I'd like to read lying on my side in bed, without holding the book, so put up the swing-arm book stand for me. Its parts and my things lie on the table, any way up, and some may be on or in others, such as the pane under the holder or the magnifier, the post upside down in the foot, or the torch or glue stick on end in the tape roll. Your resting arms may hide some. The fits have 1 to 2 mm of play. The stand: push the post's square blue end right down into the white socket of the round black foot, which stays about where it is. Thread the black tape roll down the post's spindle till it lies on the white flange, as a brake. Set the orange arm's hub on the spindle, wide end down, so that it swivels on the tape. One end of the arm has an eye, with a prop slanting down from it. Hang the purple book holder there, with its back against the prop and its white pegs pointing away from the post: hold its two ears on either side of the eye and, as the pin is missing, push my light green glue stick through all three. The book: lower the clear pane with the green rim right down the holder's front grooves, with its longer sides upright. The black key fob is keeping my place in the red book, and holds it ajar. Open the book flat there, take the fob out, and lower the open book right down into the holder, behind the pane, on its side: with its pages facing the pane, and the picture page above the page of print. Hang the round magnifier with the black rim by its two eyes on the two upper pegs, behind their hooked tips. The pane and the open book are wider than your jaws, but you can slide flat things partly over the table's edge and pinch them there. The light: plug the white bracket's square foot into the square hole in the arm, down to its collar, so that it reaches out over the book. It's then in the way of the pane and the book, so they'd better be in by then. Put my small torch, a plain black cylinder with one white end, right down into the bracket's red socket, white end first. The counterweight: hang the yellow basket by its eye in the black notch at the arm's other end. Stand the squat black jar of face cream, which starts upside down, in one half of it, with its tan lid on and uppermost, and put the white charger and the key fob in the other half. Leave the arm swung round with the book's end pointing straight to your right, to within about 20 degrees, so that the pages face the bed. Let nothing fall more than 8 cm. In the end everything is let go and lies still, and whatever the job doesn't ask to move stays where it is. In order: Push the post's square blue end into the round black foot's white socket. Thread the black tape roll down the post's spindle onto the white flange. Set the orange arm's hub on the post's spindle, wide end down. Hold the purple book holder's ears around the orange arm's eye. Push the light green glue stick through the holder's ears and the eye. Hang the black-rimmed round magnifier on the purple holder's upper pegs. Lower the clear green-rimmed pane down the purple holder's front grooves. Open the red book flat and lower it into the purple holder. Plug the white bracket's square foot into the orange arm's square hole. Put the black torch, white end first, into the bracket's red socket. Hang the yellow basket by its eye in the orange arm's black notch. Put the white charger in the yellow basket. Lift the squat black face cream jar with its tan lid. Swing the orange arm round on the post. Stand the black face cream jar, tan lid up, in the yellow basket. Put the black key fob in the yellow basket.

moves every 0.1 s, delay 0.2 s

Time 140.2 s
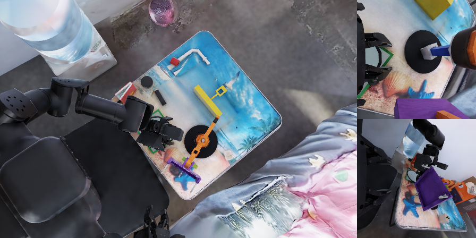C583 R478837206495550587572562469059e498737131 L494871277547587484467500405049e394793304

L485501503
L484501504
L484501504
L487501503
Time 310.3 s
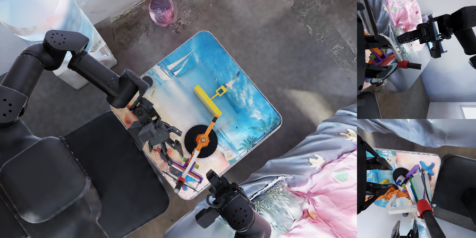C583 R530816237478589541433456560031e517731154 L499808252553531421416532456042e398766337

L502508516501498502500
L502508516501498502500
L502507513
L503507513501499502506
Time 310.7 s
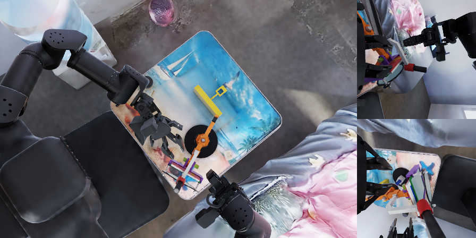C583 R530816237478589541433456560031e517731154 L500811257554533422416530454042e397765338

L503508515501498502506
L503508516501498502500e495503499
L502509516501498502500
L502509515501498502500
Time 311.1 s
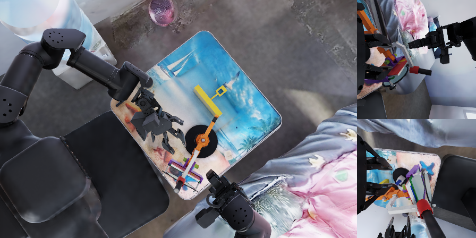C583 R530816237478589541433456560031e517731154 L501814263555535424416528453047e396765338

L501510515501498502500
L501509515501498502500
L501508513501498502500
L501508513501498502500
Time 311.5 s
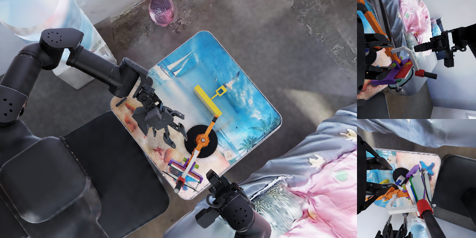C583 R530816237478589541433456560031e517731154 L502817268556537426417527451047e395766338

L501508514501498502500
L502509516501498502500
L502509515501498502500
L502509515501498502500
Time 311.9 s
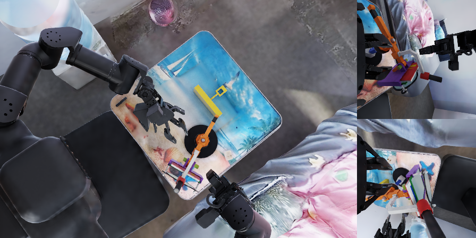C583 R530816237478589541433456560031e517731154 L503819273556539427417526450047e395765338

L502508514501499502500
L502508515501498502500
L502507513
L502506513501498502500
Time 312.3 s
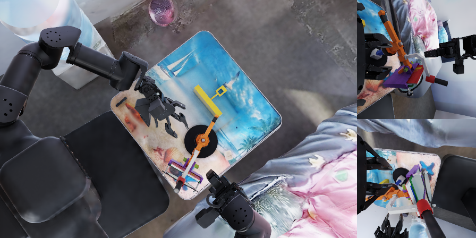C583 R530816237478589541433456560031e517731154 L504822278557541429418525448047e395765338

L502508514502498502500
L502508514502498502500
L502508515502498502500
L502507515
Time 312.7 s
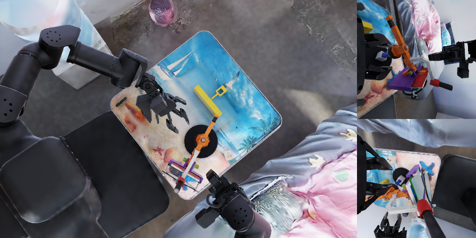C583 R530816237478589541433456560031e517731154 L505825283558544432419524446047e395765338

L503507515501498502500
L503508515501497502500
L502507512
L502507513501499502505
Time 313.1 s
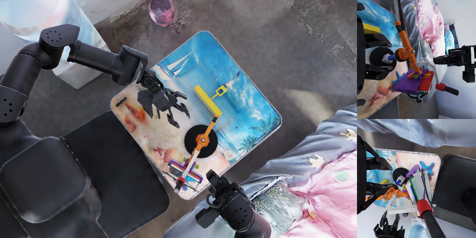C583 R530816237478589541433456560031e517731154 L506827288559546434420523445047e396765338

L502508513502498503505
L502508515502497502500e499504498
L502507514501498501500e499505497
L501509514501498502500
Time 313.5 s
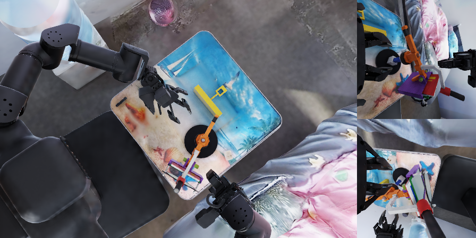C583 R530816237478589541433456560031e517731154 L507829293560548436421522443052e396765338

L501509514501498502500
L502509514502498502500
L502508512501498502500
L501507512501498502500
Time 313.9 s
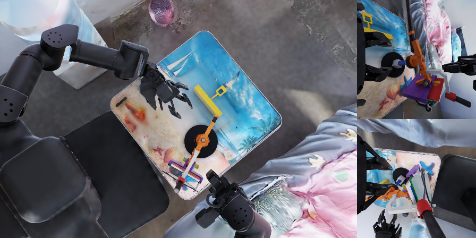C583 R530816237478589541433456560031e517731154 L508832299560551438422521441052e397766337

L502507514502497502500
L502507515502497502500
L503507515502497502500
L502508515502497502500
